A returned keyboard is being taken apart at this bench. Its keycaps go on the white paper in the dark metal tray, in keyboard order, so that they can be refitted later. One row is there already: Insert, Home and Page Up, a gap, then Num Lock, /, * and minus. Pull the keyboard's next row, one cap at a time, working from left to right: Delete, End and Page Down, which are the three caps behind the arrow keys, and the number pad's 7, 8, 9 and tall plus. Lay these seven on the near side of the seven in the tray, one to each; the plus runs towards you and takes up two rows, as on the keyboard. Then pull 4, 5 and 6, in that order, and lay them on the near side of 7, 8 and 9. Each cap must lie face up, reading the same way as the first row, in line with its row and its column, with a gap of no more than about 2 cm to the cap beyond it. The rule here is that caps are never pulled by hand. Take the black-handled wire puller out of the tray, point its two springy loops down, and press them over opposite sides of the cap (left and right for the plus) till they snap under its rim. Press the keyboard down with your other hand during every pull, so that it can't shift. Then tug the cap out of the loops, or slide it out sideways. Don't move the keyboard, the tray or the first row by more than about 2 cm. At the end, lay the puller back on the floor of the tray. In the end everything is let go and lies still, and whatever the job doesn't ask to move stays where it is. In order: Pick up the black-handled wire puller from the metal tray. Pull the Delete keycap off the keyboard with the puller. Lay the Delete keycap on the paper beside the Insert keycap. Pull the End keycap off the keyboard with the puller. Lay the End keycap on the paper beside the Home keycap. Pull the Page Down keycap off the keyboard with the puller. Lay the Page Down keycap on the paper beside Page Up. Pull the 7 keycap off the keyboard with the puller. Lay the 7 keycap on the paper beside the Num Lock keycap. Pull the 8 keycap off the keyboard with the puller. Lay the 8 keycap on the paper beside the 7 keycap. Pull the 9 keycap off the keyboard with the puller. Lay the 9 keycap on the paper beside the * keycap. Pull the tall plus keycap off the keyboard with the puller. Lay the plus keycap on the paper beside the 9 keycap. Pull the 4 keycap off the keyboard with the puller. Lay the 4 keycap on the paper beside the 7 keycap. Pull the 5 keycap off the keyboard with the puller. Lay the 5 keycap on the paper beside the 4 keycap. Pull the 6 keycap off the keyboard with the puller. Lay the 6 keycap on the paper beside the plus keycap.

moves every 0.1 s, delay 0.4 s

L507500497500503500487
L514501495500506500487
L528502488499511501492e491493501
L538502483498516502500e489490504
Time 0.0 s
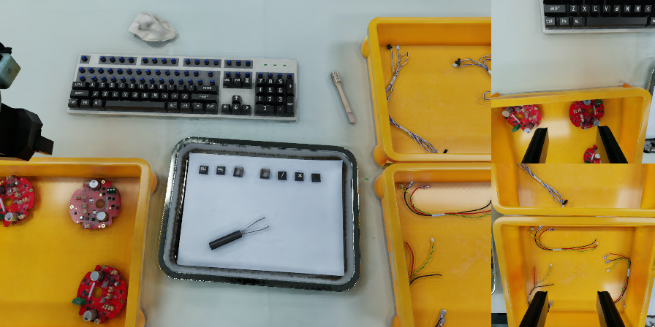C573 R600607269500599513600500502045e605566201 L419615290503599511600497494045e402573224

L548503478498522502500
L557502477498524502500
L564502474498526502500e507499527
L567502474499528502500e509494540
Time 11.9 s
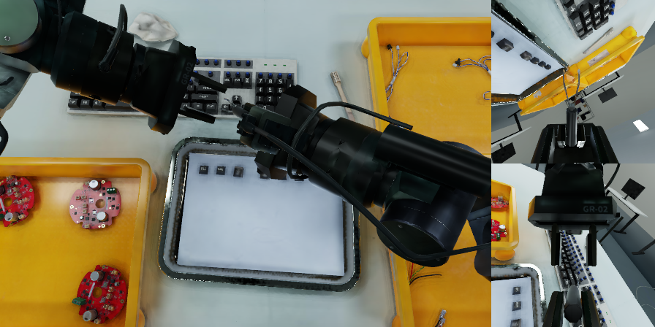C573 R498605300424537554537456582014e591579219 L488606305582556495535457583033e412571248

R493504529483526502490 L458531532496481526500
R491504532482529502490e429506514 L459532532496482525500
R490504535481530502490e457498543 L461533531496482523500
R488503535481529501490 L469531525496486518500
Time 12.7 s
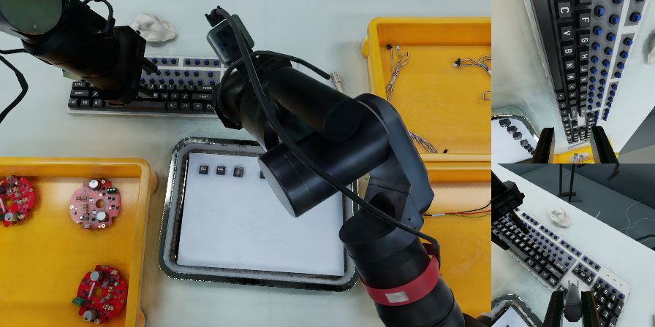C573 R494610320466564569585489552014e552586225 L456629326533594513509483598033e412563257

R495504525489519499490 L500505500
R496508516491513499490 L500502501
R498508512495507499490
R500509505498503499490
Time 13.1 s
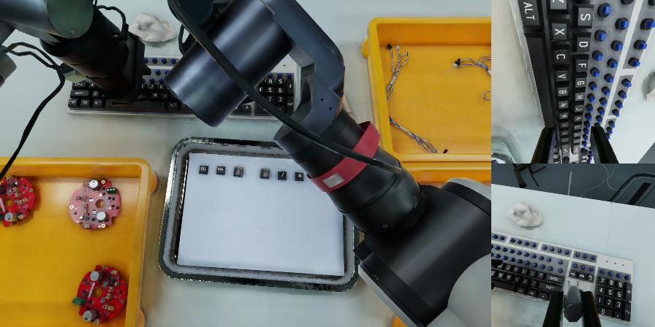C573 R490613335494582556599500511014e542573254 L451638330521597513502486599033e418564261

R500507502
R500504500e505495506
Re505496506
R502498503
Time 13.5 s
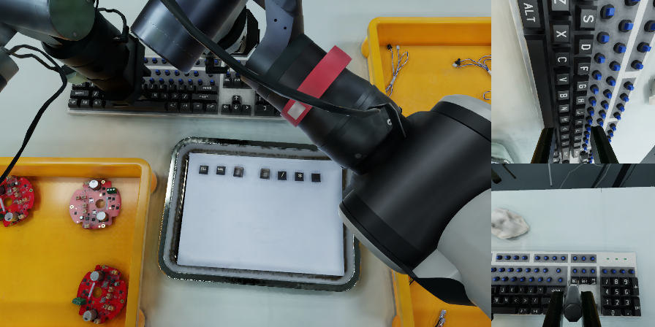C573 R489617339501587548600500498013e537563265 L451639330521597513502486599033e419564261

hold
hold
hold
hold
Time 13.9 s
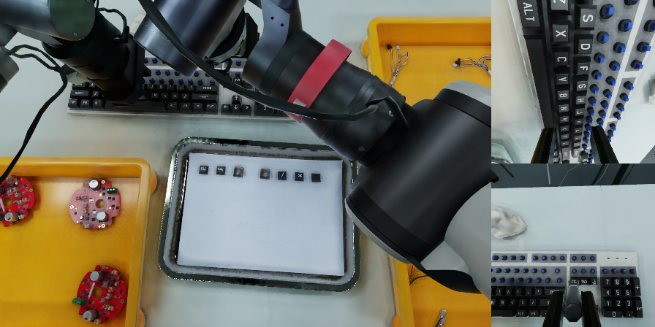C573 R489618339501588548600500497014e537562266 L451639330521597513502486599033e419564261

R501500501 L501501500
R502500501 L501503500
R502501500500501500490 L502505500500501500500
R502502500e507494508 L503507500
R502504500e508492509 L504506501500501500500
R503503502 L503506500
R501504500 L501504500
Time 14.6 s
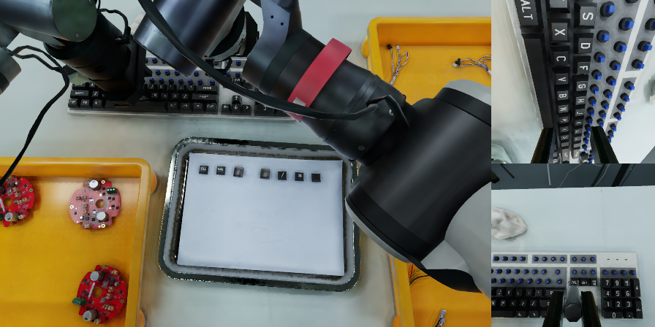C573 R489618340501587549600500497014e538561266 L452640330521597513503486599033e419564261

R500504500 L500504500
R500503500e504494506 L500504500
R500502499e505492507 L500504500
R502499502 L500503500
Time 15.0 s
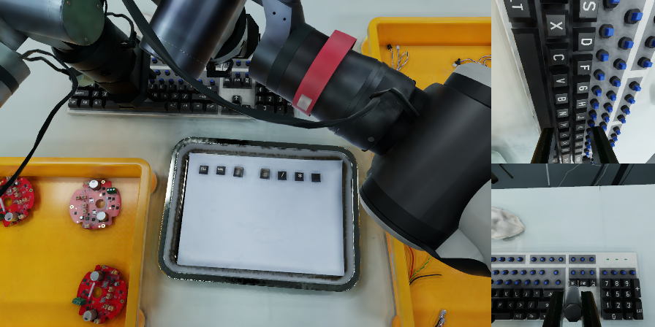C573 R489620340502587549600500497014e540559269 L453642331521597513504486599033e421565262

L500503499
L500503498
L500503498
L500503498
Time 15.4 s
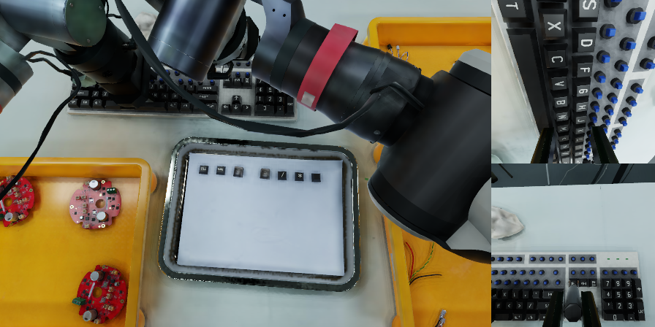C573 R489620340502587549600500497014e540558270 L453643331521597513504485599033e422565262

L499503498
L499503498
L500503498
L500503498
L499503498
L499503498
L499503498
L499503498
L499503498
L499503498
R500502500 L499503498
R500504499 L499503498
R500506499 L499503498
R500509499 L499503498
R501511499e500496503 L499503498
R500511499e500495504 L499503498
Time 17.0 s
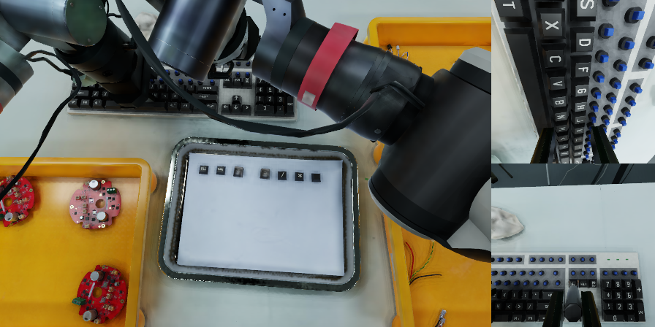C573 R489621340502587549600500497014e540558270 L453643331521597514504485599033e422565262

R502507502 L499503498
R501508500 L499503498
R500505499 L499503498
R501503499 L499503498
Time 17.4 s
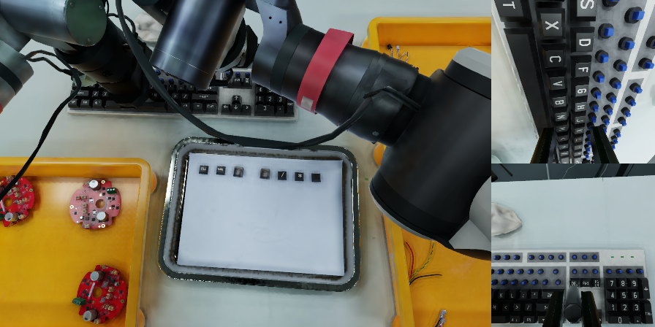C573 R489625339501587549600500497014e540558270 L453643331521597514504485599033e422565262

R500502499 L499503498
R501502499e501496503 L499503498
R500498499e503495505 L499503498
R501494500 L499503498
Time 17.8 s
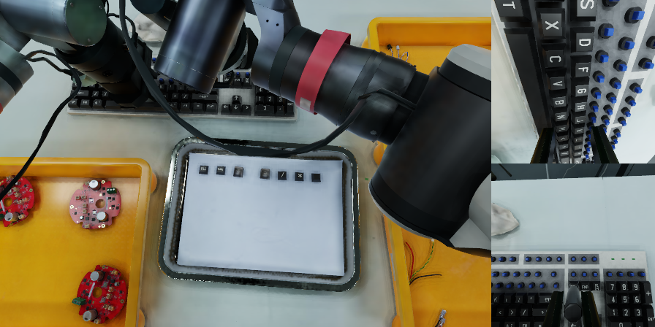C573 R489626340501587549600500497014e539557271 L453643331521597514504485599033e422565262

R500485500 L499503498
R500478500 L499503498
R500475497500500501490 L499503498
R501476493500500502490 L499503498
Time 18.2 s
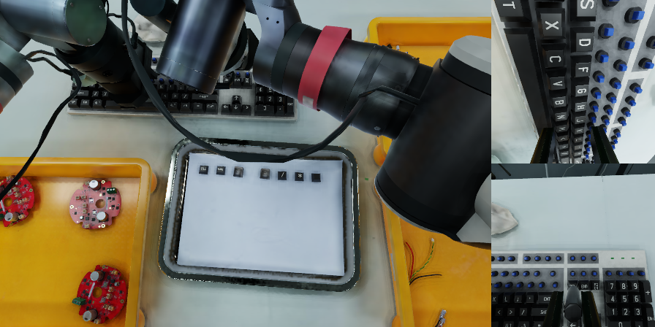C573 R490626339502588548600500497014e541556272 L453643331521597514504485599033e422565262

R505484479501501505490 L499495498
R509494465501501508490e541512497 L499487498
R515503451500500509490e549519488 L501477496
R517505444500500510490 L504472493499500499500
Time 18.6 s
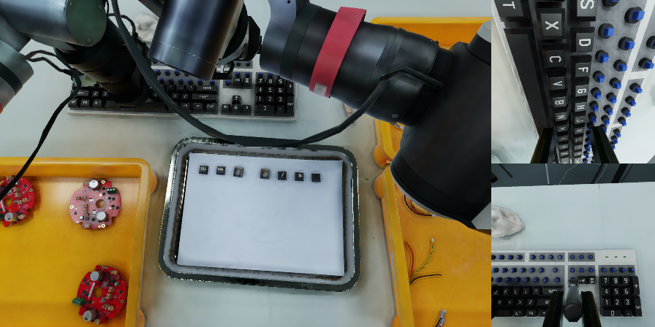C573 R490616338501587548600501497014e547555273 L453643331521597514504485599033e421565262

R518508436500500512490 L512480480
R519507431501500513490 L518489470498501499500
R520508429500501513490 L526497456496502499500
R519508429500501513490e545524443 L530497450496501499500
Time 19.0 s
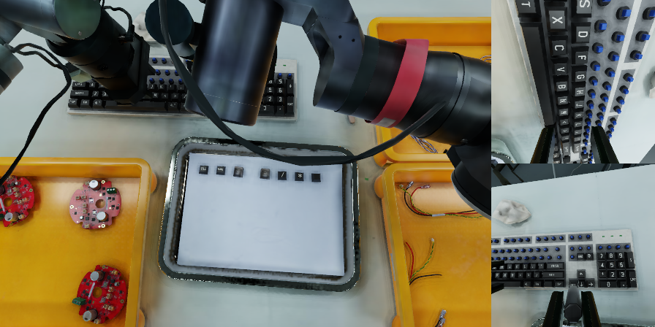C573 R495615319490586550599515495014e564561268 L454635329522597512504486599033e418565260

R518507434500500513490e541519439 L535499443496502499500
R517508436499501512490 L538498439496502499500e505522474
R515506449500501509490 L540498437496502498500e509522474
R512505457499500507490 L540497438496501497500
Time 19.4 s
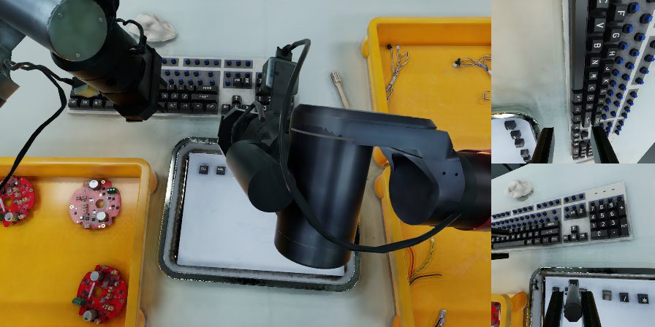C573 R502617292473581552594534494014e583570252 L465631313523597509505490599033e415568254

R508502474500500505490 L537498442496502498500
R504502486e507499483 L535498446496502499500
R501500495 L530501455497501499500
L526505462497501499500
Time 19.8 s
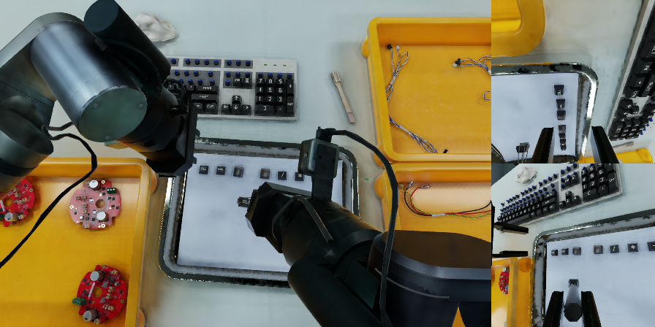C573 R508619270462576552587548493014e596573233 L481630288526597503506495600033e417575245

R499498501 L517509475
L512511486e502501499
L505508495e497498504
L500504499
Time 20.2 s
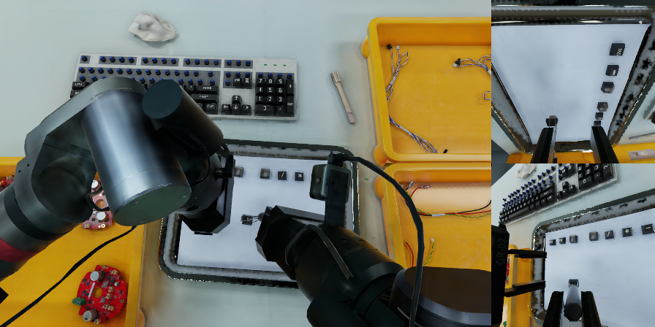C573 R510620266461576552587550493014e599572227 L493630272527596499508498600033e422580239

hold
hold
hold
hold
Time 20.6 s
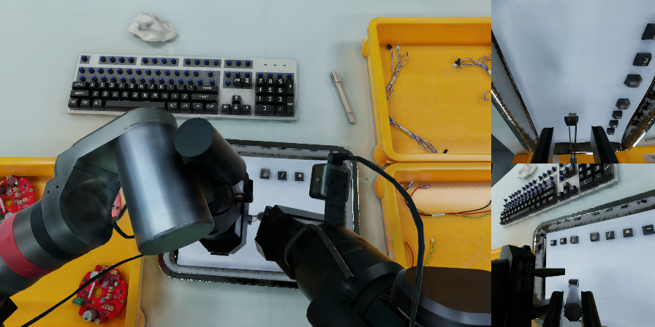C573 R509620267461576552586550493014e599572227 L498633266527596498508500600033e424581238

L500502499
L502503499
L503507499
L504510499
L504511499
L504510499
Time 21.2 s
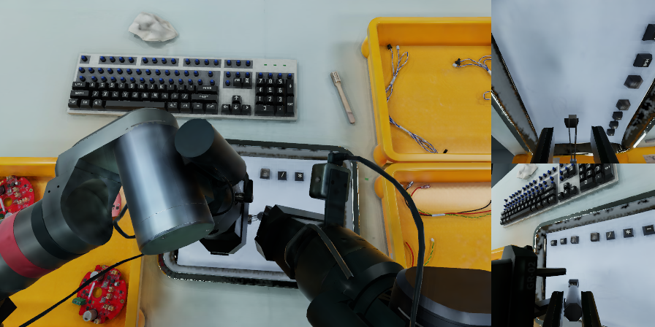C573 R509620267461576552586550493014e599572227 L498634266527596498508500600033e424581238

L502505499
hold
hold
hold
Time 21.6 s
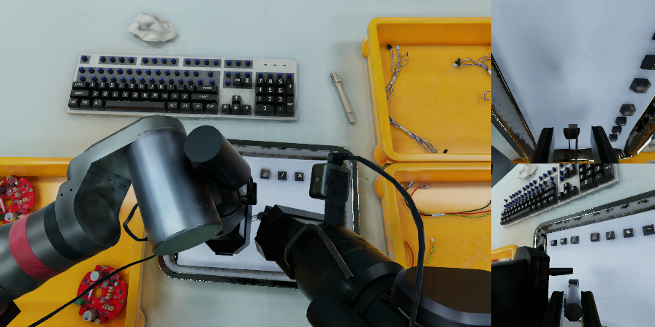C573 R509620267461576552586550493014e599572227 L499638266527596498508500600033e425582238

L500500500500501499466
L500500500500501499466
L499500500500500500481
L499500500500500500484
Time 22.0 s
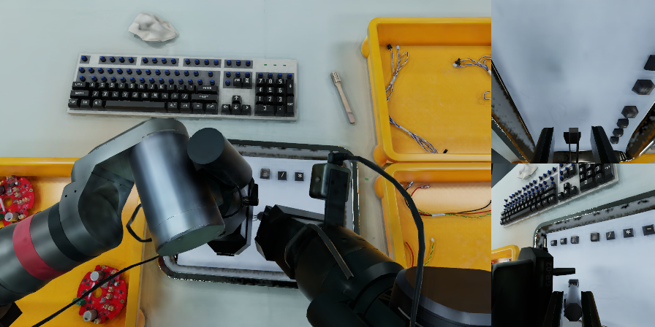C573 R509620267461576552586550493014e599572227 L499638266527596498508500600033e425582237

L500500500500500500484
L500500500500500500484
hold
hold
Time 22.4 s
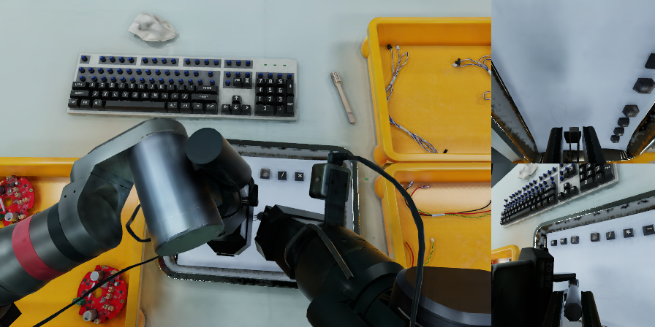C573 R509620267460576552586550493014e600572227 L500638266528596498509500600016e425582237

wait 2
R502497499 L499502500
R503495499 L497504500
R505491500 L494508500
R507489500 L494510501
R507490505499500497490 L494508502
R507492511499500495490 L494506503
R505492528500499488490 L488503510500500503490
R506493540499498481490 L481501516500500506490
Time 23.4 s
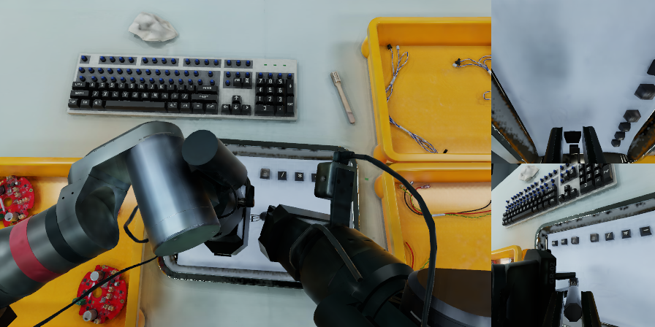C573 R511617266460576552586550493014e600571228 L498640266528596498509500600016e424582237

R504490551500498478490 L474499525501500507490
R505491554500498476490e459498548 L471499528501500507490
R504492547500498480490e465493539 L472500527501499507490
R503494538499499484490 L474500525501500507490
